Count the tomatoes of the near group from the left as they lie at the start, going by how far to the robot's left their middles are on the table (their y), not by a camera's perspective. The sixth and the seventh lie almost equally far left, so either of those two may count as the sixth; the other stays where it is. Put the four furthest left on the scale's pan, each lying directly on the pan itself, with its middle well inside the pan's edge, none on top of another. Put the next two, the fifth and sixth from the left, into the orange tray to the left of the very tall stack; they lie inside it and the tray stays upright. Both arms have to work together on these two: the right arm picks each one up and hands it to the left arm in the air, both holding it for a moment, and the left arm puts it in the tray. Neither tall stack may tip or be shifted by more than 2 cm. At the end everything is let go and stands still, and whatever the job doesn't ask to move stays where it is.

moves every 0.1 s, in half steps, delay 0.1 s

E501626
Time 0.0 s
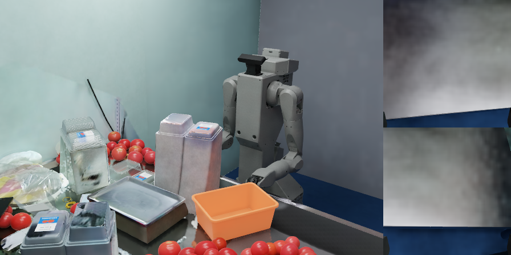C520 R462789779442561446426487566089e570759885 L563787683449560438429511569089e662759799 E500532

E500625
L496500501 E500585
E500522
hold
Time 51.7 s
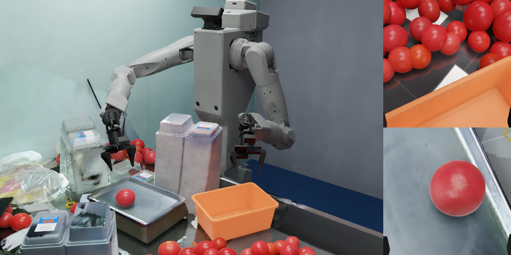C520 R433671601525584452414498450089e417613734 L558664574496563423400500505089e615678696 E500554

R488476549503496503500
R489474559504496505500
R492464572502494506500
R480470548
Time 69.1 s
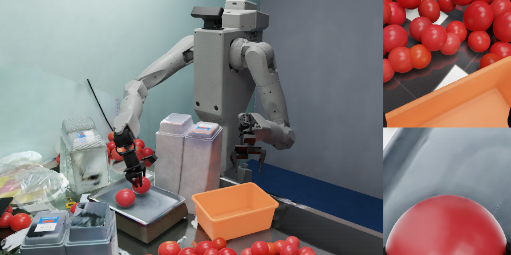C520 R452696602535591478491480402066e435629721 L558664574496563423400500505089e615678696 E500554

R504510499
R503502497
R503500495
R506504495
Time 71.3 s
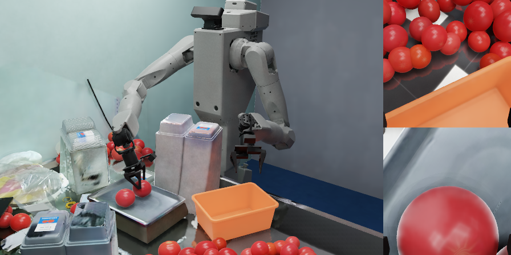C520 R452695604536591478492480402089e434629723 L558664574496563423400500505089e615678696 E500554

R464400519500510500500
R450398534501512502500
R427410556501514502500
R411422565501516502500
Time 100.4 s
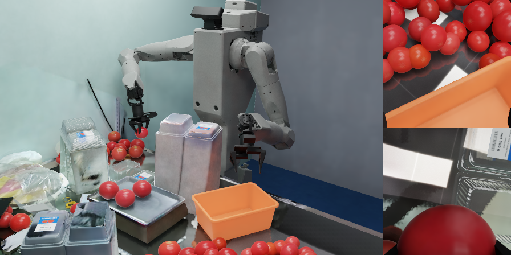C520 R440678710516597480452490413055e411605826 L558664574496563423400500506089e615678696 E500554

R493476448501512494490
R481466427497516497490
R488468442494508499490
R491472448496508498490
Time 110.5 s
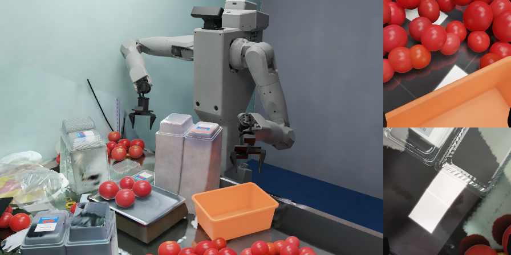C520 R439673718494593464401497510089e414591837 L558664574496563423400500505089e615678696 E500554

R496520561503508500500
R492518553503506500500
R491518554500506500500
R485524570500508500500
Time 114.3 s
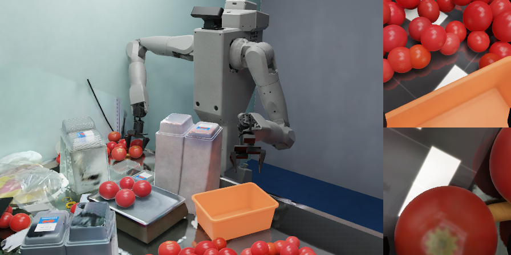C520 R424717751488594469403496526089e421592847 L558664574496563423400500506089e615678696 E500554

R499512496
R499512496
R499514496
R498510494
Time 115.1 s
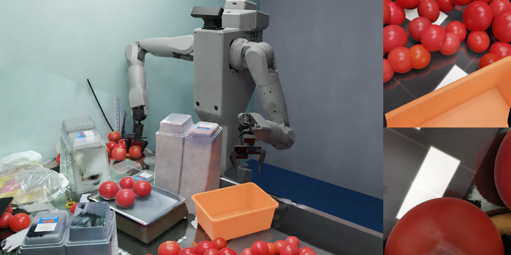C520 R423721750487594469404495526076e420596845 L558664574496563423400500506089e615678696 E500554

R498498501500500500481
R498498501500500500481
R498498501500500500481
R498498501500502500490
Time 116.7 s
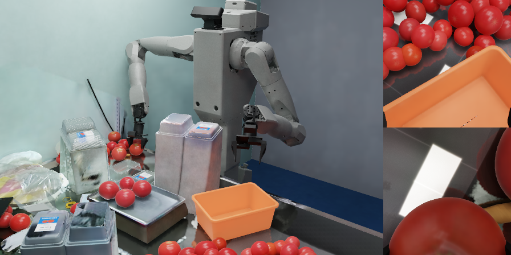C520 R425717751488595470403496526065e421592847 L557656584482563424402497520089e631672696 E500554

R492394494489490509490 L499432558495532497500e621420477
R496390477483480514490 L488438557496532498500e608420470
R498392460480474519490 L481438555497534500500e595420471
R503404441477470519490 L477434550496532501500
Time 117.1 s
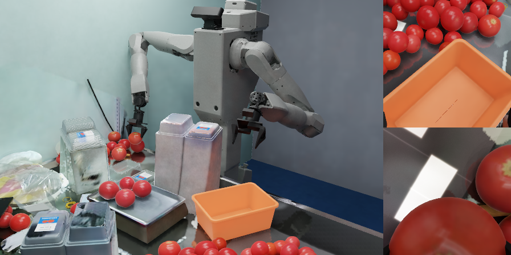C520 R424698749485591462402491516065e425581853 L555643595465561429409496541089e650660692 E500554

R508414431477470519490 L472442544497532500500
R510424427477470519490 L464444538498532501500e556426451
R511428426476470518490e494488492 L460446533497532500500e557416440
R512432427476470518490e491492489 L452444524494532499500
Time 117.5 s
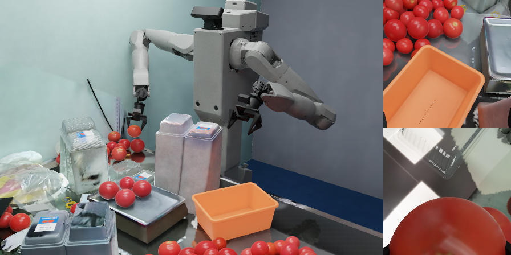C520 R425683736484583446402480498065e426577855 L549632603449559438420494560089e661648685 E500554

R517436429475468520490 L448446519496532501500
R528448440480468517490 L446452511497530503500e527414423
R524448441482470515490 L446456503497530503500e529396416
R511456454485482510490 L462470498496522498500e532396429
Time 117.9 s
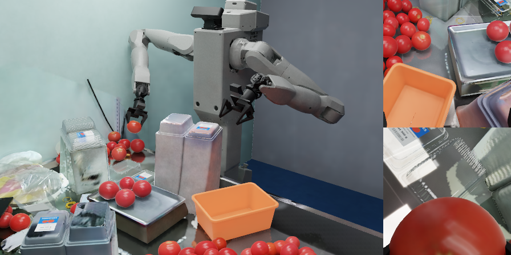C520 R428673724488573432408466481065e425577854 L540622607436556448434494575089e666636673 E500554

R510452453483482511490 L451470497496526498500e520394424
R516448448482474515490 L444470495497528500500
R514454454483480511490 L459480495497520500500
R513452453482480512490 L460474489496518501500e504408442
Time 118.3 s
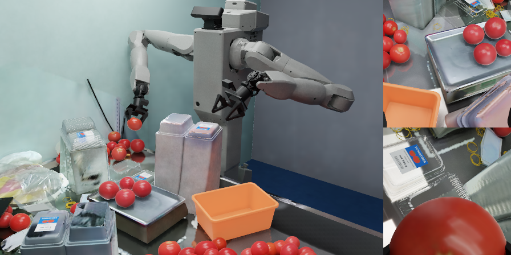C520 R430666716492564424415457472065e424579852 L531618607428556460448495585089e669619661 E500554

R518450449480476514490 L450470490497524503500e499390436
R510458458483482511490 L458484493499522498500e498400442
R509454454483482511490 L447476492496526498500e486394433
R516450450482474515490 L440470493496528501500
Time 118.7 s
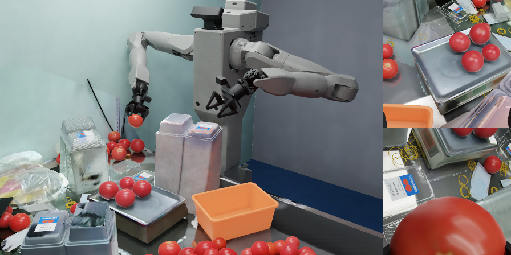C520 R433659708498556418422448466065e422581851 L524615607423554467458495590089e669607652 E500554

R510456458483482511490 L461482496497518500500
R513454456483482511490 L459474495496520501500
R517450452482476515490 L446468501497526503500
R511454460483482511490 L461480496497518500500
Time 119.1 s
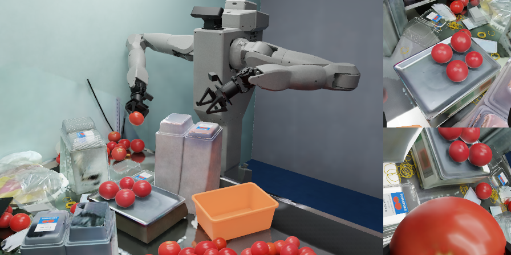C520 R436653701507549413433438460065e421584848 L514611607417552481474495596089e665591642 E500554

R513452456481482511490 L456474503494520499500e468414462
R510470474488488507490 L468480506496516501500
R509458461486482511490 L464488507497518500500
R507466471489488509490 L475498508500512497500
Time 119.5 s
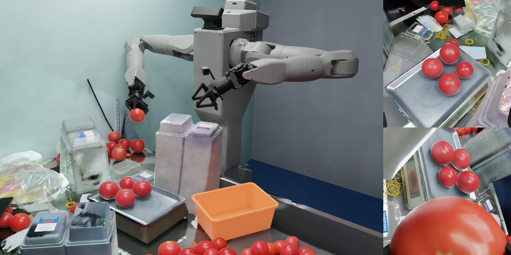C520 R438647695514542410442430458065e419587845 L506605607414550490487498599089e660578636 E500554

R505470478491494505490 L484496500
R513466471488486507490 L472486513500514500500
R520448455482476515490 L454476525500526503500
R517450458481482511490 L460480515497520500500
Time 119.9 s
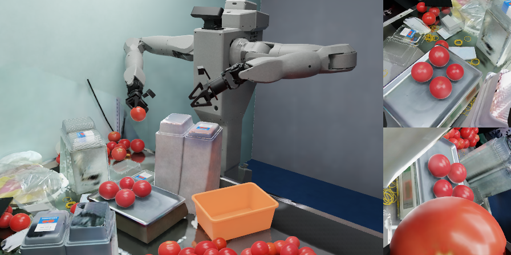C520 R440643690521538410451424457065e417590843 L502604609413550498496497600089e655570632 E500554

R518450456482482510490 L461480525496520501500e459432479
R524448454483476514490 L459480539498524501500
R515450459483482511490 L469486528497518500500
R519444453481482511490 L468476540496518501500
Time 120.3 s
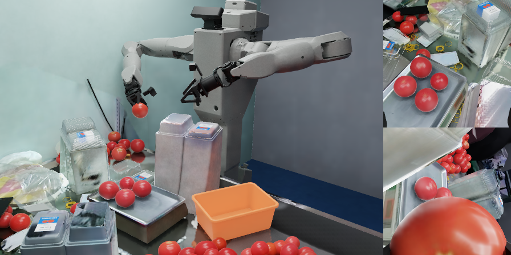C520 R444637684530532410462417458065e415594838 L495602614414549509510498600089e648559628 E500554

R527446454482476513490 L471482553500522503500
R520448458483480511490 L477486545498520501500
R522440451481482511490 L477492548497520500500
R527444451482478513490 L475486557498522501500
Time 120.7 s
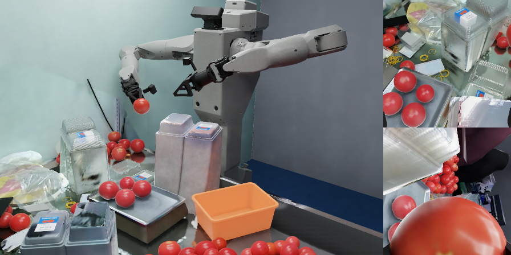C520 R448629675541525412475410463065e411600829 L489597624415548521524500597089e641552625 E500554

R524446457483480511490e489536452 L478490552498520501500
R524440451482480510490e490538444 L475496554498520501500
R531446453482480510490 L473496559498520501500
R534460456486480509490 L473496559498520501500
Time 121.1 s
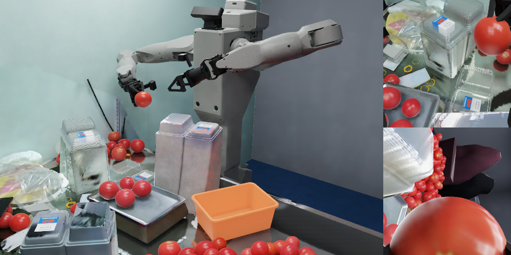C520 R452619666551520416489405471065e409606820 L484595633418547532537502593089e635547624 E500554

R527448457485484507490 L474500547497516500500
R517446465487486506490 L477504532499510498500
R515456472488490505490 L481508524500508500500e466468497
R512464477491492505490 L485504520e470468499
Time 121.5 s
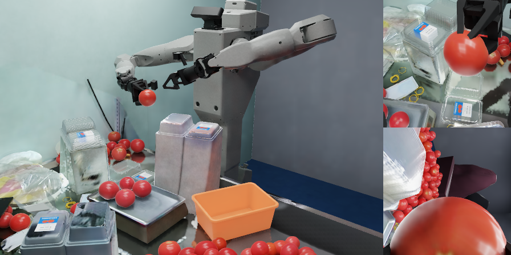C520 R457614660559518421497403476065e407610810 L480595642421547540546503589089e628542622 E500554

R512468483493494504490 L489504515499504498500
R508468485493494501490 L489496512
R507470486493496501490 L489496512500504500500
R506474485494496502490 L489498509
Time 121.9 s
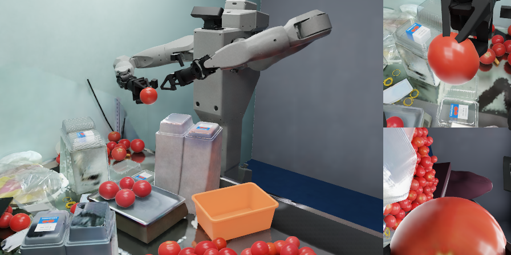C520 R458612657562517423500402479065e407611806 L478597645423548542549503587089e624538621 E500554

R507474486494496502490 L491498508
R508472488493496501490 L492500509500504500500e481474503
R504476492494498499490 L495498507e485476504
R502480496 L498500504
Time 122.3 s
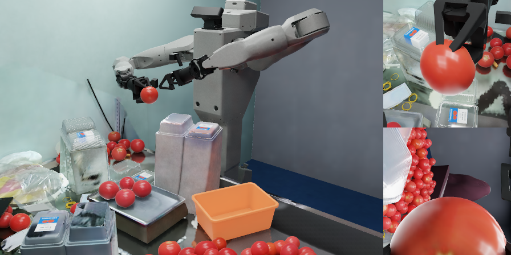C520 R460610655563516424502402480065e406612803 L476597646423547543550502586089e622537621 E500554

R500482497 L497492503
R500482497 L499494498
R500482497
R500482497 L499496498
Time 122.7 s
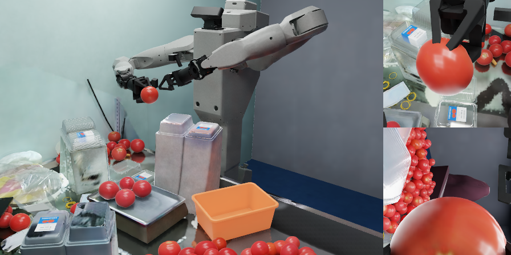C520 R460610655563516424502402481065e406612803 L476597647424548544551503586089e620535621 E500554

R500484497
R500490500 L500496500
R500494500 L500496500
R500496500
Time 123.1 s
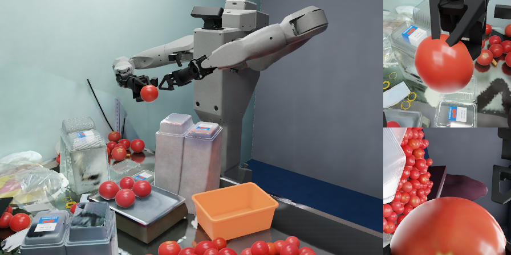C520 R460608654563515424502402482065e406612802 L476597647424548544551503586089e620535621 E500554

R500496500
R500496500
R500496500
R500496500
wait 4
L475510510
L450524521
L438536528
L446544532
L456534528e422464500
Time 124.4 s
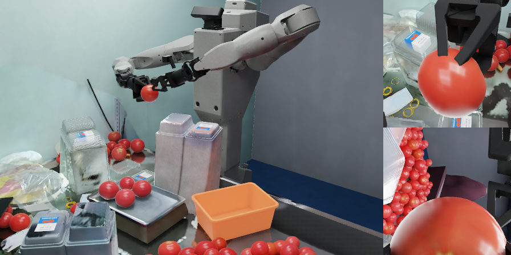C520 R460608654564515424502402482065e406612802 L467600650423547543550504587089e610533620 E500554

L465526521e431458508
L473520517
L473506517
L479508509
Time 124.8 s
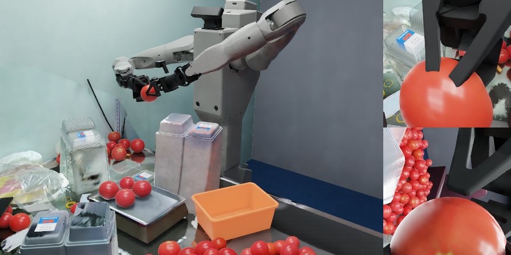C520 R460608654564515424502402482065e406612802 L462606654424548544551502586089e599528620 E500554

L488510505e466468512
L491510505e464462516
L489508509
L482496512
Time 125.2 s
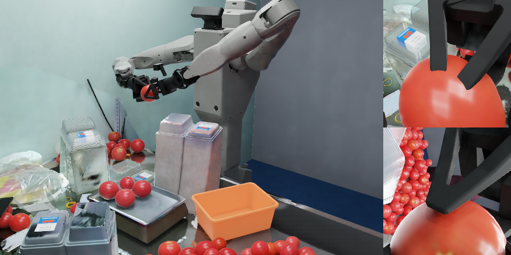C520 R460608654564515424502402482065e406612802 L459608655423547543550502587089e593525621 E500554

L487504506
L488504502e470472514
L494506502500498500490e476472515
L498506504499500498490
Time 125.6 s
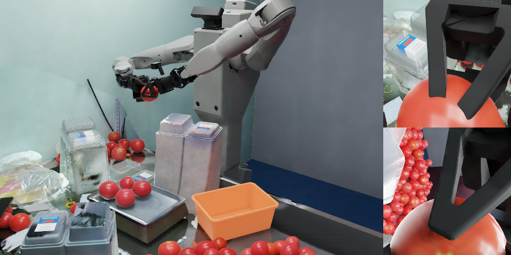C520 R460608654564515424502402482065e406612802 L456608656423546543550502587087e589523622 E500554

L497492505498502501481
L502496499498500501481
L502498499500500500481
L500498497499500498481
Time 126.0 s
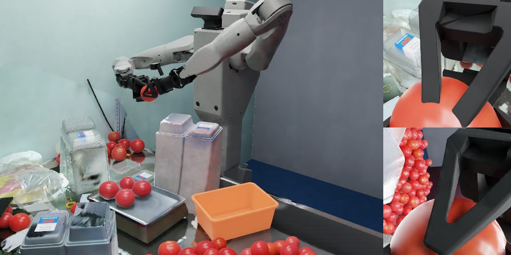C520 R460608654564515424501402482065e406612802 L456608657423547544550502586065e587521623 E500554

L500500497499500498481
L502500499498500501490
L502500499498500501490
L502500499500500500490
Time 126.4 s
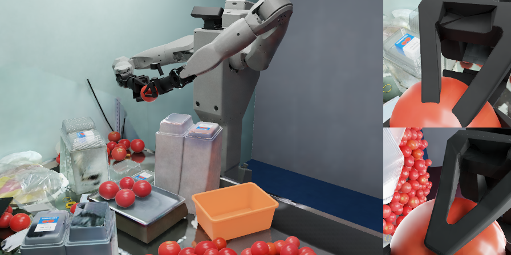C520 R460608654564515424501402482065e406612802 L456608657423547543550502586063e587521623 E500554

hold
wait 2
R501498502501500502525
R501498502501500502525
R500500500501500502519
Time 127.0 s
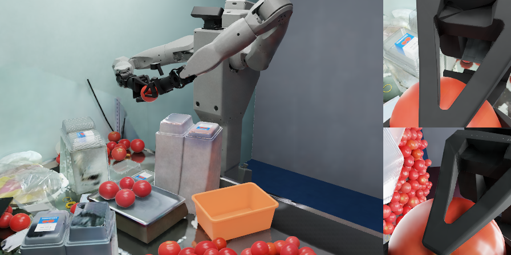C520 R460607654564515424501402482079e406612802 L456609657423547543550502586063e587521623 E500554

R500504500 L498494501
R500506500 L498492501
R500506500 L498492501
R500506500 L498494501
R482498522 L521482485
R463494546 L543470470
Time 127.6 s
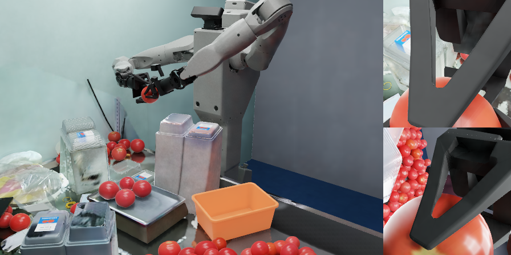C520 R460607654564515424502402482089e406612802 L456610656423547543550502586063e587521623 E500554

R445492559 L557458456498500501490
R458496540 L534468466
R467508538507506499500 L524482460496500501490
R469514544512508495500 L524498447495504497490
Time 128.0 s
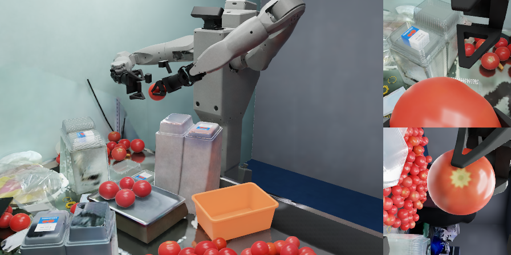C520 R451605663563515424502402482089e406605813 L465604650423547543550503586063e600521624 E500554

R458520556516510497500 L530504429493502495490
R461516540511508501500 L517498442
R467524535513510500500 L516500448494500499490
R471536540516512497500 L521504444493504498490
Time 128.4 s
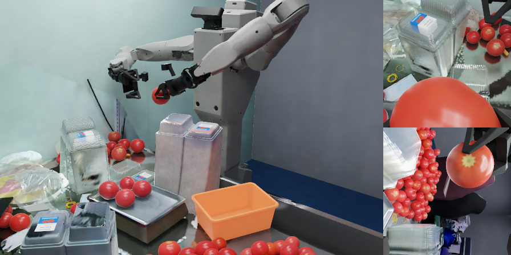C520 R444607671559520422499403475089e408599823 L470606639425551543552505585063e603522624 E500554

R467550548520514496500 L525508427492504496490
R470538535516512497500 L514502445
R473534530514512499500 L515502449496502498490
R477538535517512496500 L519506445495504497490
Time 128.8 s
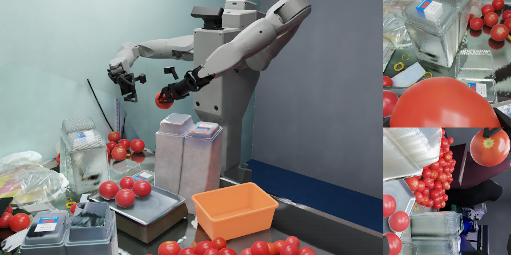C520 R439614677554526420495406466089e411595830 L474608629428555542554507584063e605522624 E500554

R473550543520514496500 L527514429492502494490
R474536532516510500500 L518510446495500497490
R477532529514510499500 L520510452495502497490
R477536532517512496500 L525512448493504498490
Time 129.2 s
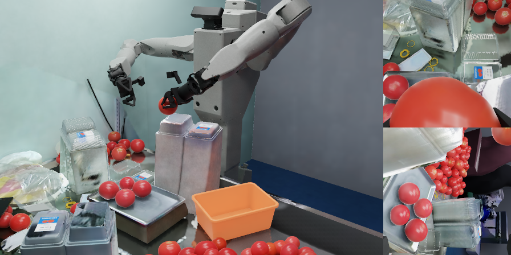C520 R434622684547535419490411456089e413590836 L479611618431559542557509582063e606524623 E500554

R473544540520516496500 L532518432492502496490e509514492
R478534533516512497500 L522512448
R481530531516510497500 L524512454495502497490
R480536532519512498500 L530514449493504495490
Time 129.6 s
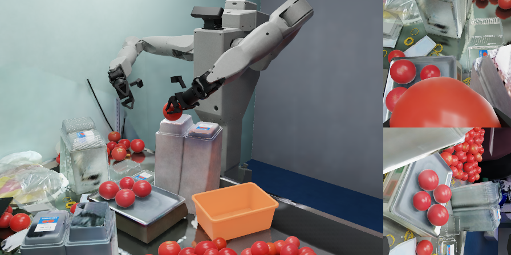C520 R429628690541542419484416448089e416587841 L484614607433562541559511580063e607526622 E500554

R477542538520514496500 L537520435491504495490
R484532531514510499500 L524512454495502497490
R483530530514510499500 L527514460493502495490
R481536534517512496500 L531518453493504495490
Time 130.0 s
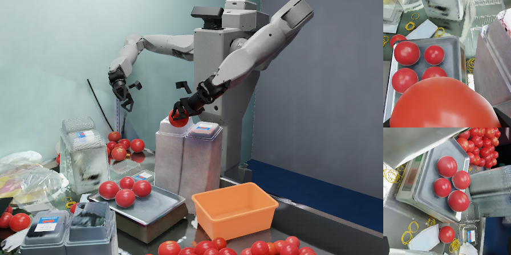C520 R426635695536550421478422441089e418584844 L490618598436566539562513578063e608528622 E500554

R478542539520516496500 L541522440491504495490
R483530530514510499500 L529516453495500497490
R486528530514510499500 L531520462496502495490
R484534534517512496500 L535524458493504495490
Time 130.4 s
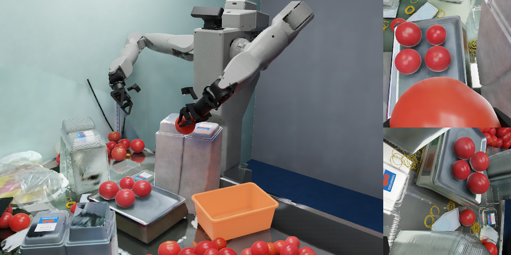C520 R422641701530558424472429435089e419582847 L497622589440570538564514575063e608529621 E500554

R478542539520516496500 L545528445491504495490
R484530531514510499500 L531518462495502497490
R484528531514510499500 L533526468493502495490
R481534534517512496500 L537534467492502496490
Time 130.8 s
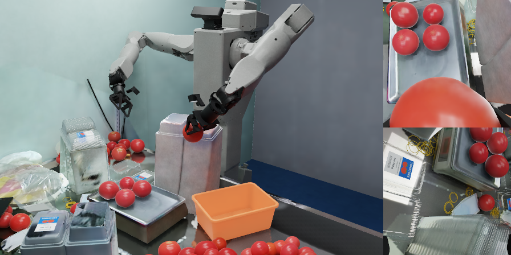C520 R419647706526565428465437431089e421580848 L504627582443574536567516573063e609532620 E500554

R476542540522516495500 L547542459491502495490
R484530531516510497500 L532528473496502495490
R484528531514510499500 L533534480496502495490
R481534537516514497500 L534542482492504496490
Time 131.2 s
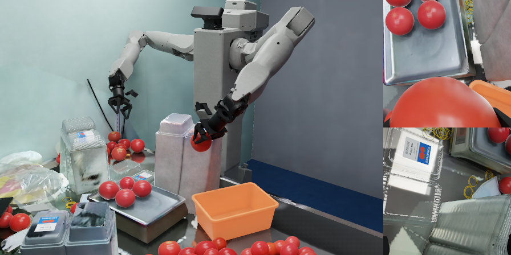C520 R416653712522572434459445427089e422579850 L512634576447577534569517570063e609534619 E500554

R474544544520516496500 L546554477491504495490
R483532532516510497500 L533538486495502494490
R483530530516510497500 L529540491496502495490
R484534537517514496500 L530548496492502496490
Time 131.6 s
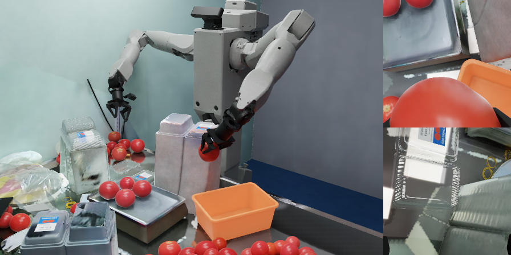C520 R412660718519578440452454425089e422578850 L519644573450581532572518567063e610537618 E500554

R477544545520516496500e500486500 L541560497491504495490
R484530534514510499500 L533542502496502495490
R485540541517512496500 L526542507496502495490
R481548549522514495500 L525550508495502497490e491504495
